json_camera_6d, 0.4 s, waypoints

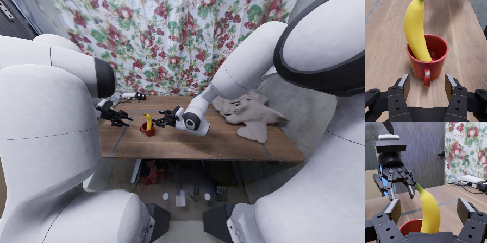R -163 -36 654, -90 -25 35, 42 -64 64, 70. L -371 3 711, 82 38 42, 2 72 -70, 45. Camera 641, 0 -70 -72
{"right": {"position": [-0.163, -0.036, 0.654], "rotation": [-0.066, -0.727, -0.683, 0.423, -0.641, 0.641], "gripper": 0.070}, "left": {"position": [-0.371, 0.003, 0.711], "rotation": [0.569, -0.583, -0.580, 0.023, 0.716, -0.697], "gripper": 0.045}}

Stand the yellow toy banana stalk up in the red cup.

{"right": {"position": [-0.163, -0.035, 0.655], "rotation": [-0.069, -0.728, -0.682, 0.423, -0.641, 0.640], "gripper": 0.070}, "left": {"position": [-0.372, 0.006, 0.713], "rotation": [0.572, -0.583, -0.577, 0.027, 0.716, -0.697], "gripper": 0.045}}
